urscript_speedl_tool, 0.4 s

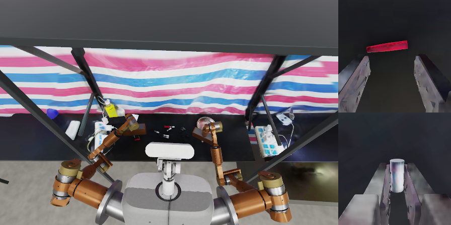R 241 1222 569, 8 98 16, 88 0 -48, 7. L -244 1221 604, 1 100 3, 100 -1 7, 30. Camera 1280, 0 83 56, 100 0 0

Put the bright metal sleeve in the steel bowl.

speedl(in_tool([0.013, -0.006, -0.012, 0.02, 0.03, -0.01]), a=5) # right
rq_move(249) # right
speedl(in_tool([0.000, 0.000, 0.000, 0.00, 0.00, 0.00]), a=5) # left
rq_move(168) # left
